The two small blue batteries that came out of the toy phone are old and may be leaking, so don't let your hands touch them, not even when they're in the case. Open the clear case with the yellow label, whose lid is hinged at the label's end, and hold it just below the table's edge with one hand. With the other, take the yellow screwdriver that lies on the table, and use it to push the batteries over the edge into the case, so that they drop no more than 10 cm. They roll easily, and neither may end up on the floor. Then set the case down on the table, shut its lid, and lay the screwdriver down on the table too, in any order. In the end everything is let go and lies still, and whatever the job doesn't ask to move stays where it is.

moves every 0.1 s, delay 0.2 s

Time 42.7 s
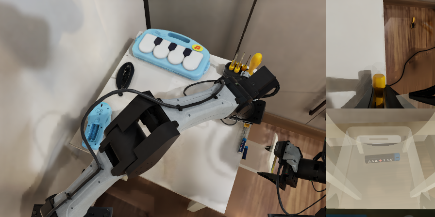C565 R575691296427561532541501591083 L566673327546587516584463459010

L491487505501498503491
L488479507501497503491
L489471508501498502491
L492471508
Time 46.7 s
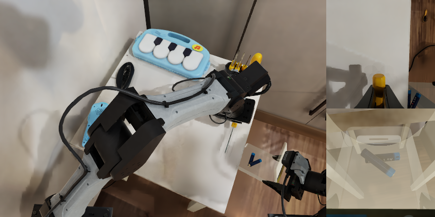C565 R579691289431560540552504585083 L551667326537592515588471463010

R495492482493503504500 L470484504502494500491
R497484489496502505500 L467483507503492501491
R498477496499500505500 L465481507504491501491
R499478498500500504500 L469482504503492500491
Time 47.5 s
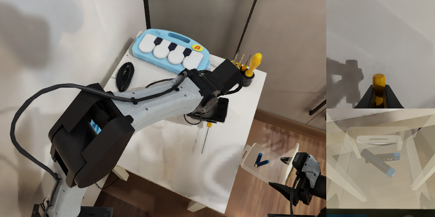C565 R580682286431558543556505583083 L531667325528595517593478472010

R510473514499510505500 L462486503503491502491
R512477515499510504500 L466487502502492502491
R503478521502507502500 L463488504502491502491
R492480524503503501500 L461488504502491503491
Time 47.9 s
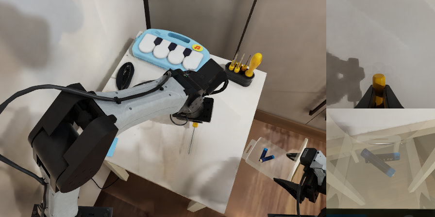C565 R583674290433556549560502580083 L520667325522596518596482478010

R491484523504501499500 L465490501502492503491
R490490524504502499500 L461489502502491503491
R488498524501503499500 L459490501502491504491
R490500520502502498500 L463491500502492504491
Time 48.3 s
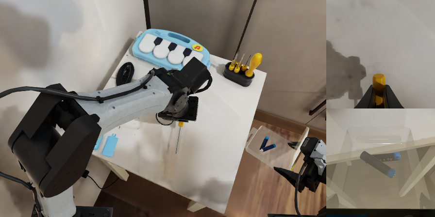C565 R581670296434555551560498580083 L510667326517597519598486484010

R492499525503504498500 L460491500502492504491
R492498529504504498500 L458492499502492505491
R492498526504503497500 L463492499502493504491
R490496529505504498500 L460492500502493505491
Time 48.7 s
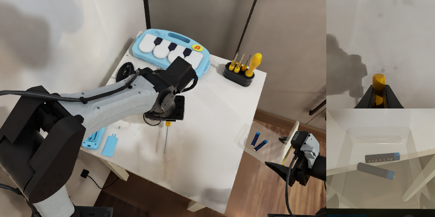C565 R574670299431554548557501582083 L499668326511597519599490491010

R489495533507504498500 L458493499502493506491
R490494529507504498500 L462494497501494505491
R488491536508504498500 L460495497501493506491
R485487542510504498500 L459496497501493506491
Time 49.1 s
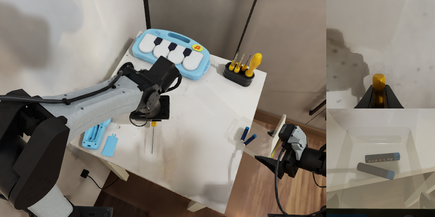C565 R567671304429554545555502584083 L488668326505598520600495498010

R486488540510503498500 L463497497501494506491
R482486544511502499500 L467505498502495506491
R477487546511500499500 L473512498503497506491
R476488541510499499500 L478514499503498505491
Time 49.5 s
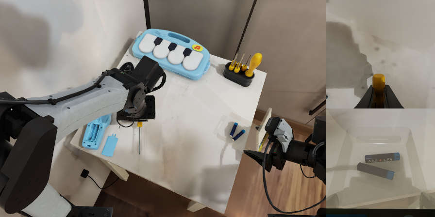C565 R561672309428554543553503585083 L478670326499598519600500504010

R479493538509500499500 L485513501503498503491
R482496535509500499500 L491512503503498502491
R487496530508501499500 L494511502502499502491
R493499524507502499500 L492513497
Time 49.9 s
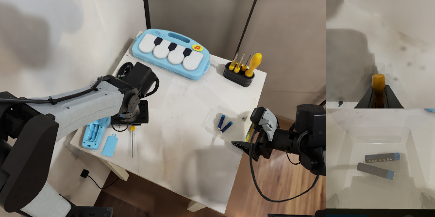C565 R552674315425554538547504588083 L474674325496598520600503505010

R498503518505503499500 L491512495499499503491
R499506516503503498500 L490514493498499503491
R499504512502503498500 L492511494499499502491
R500503508501503498500 L494508495
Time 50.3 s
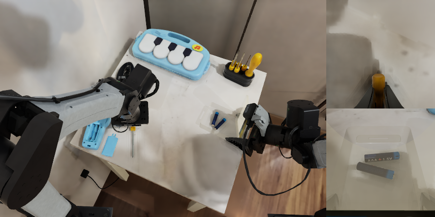C565 R550675319423552538545502589083 L474676326495598520600504505010

R501502506501503498500 L495506496499498501491
R501502505 L497504497500498500491
R500501504501502499500 L498502498500499499491
R500501504 L499499499500499498491
R499501504
R500501504
R500501504
R500501504501502499516 L500499499501499498520
R500501504501502499516 L500499499500499498520
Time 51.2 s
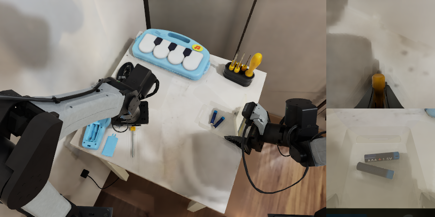C565 R549675319423552538545502589083 L474676326495598520600504505010

R500500504501502499511 L499499499500499498516
R501498505 L499500498
R501497505503501499500 L498499498
R501497505 L498499498
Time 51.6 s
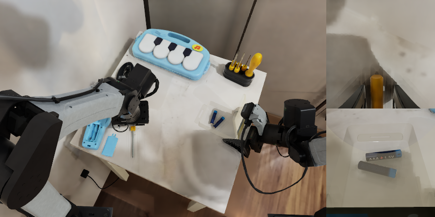C565 R549676319424553537546504589098 L474676326497598520600502505029

R501497503 L498499498
R500498503 L498499498
R500498502 L498499498
R500498502 L499499498
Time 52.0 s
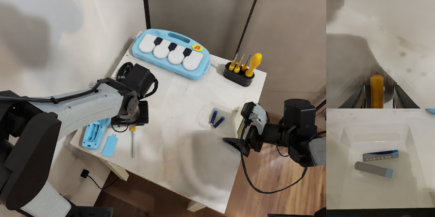C565 R549676320424553538547503588098 L474676326498598521600501505029

L499499498
L499499498
hold
hold
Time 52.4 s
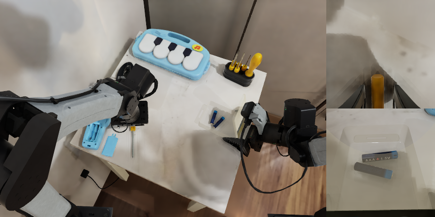C565 R549676320424553539546502589098 L474676326497598520600501505029

hold
hold
hold
hold
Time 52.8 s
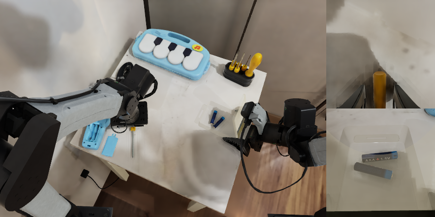C565 R549676320424553539546501589098 L474676325497598520600502505029

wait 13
R512494492501505500500 L500495502
R524488485504509500500 L500490502
R523490485503509500500 L500490501
R521491484503508500500 L501487502
R518494482502506500500 L501484502
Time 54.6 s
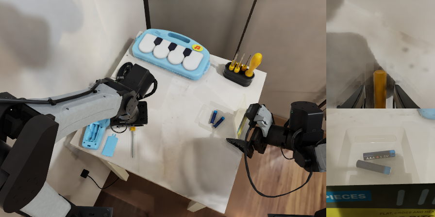C565 R554672317426550545551498586098 L473674325497598520600502506029

R517495480500506500500 L501481503
R514496483499505500500 L501480502
R507495486500502500500 L501471501500500501540
R504494485501500500500 L500462500500500501540
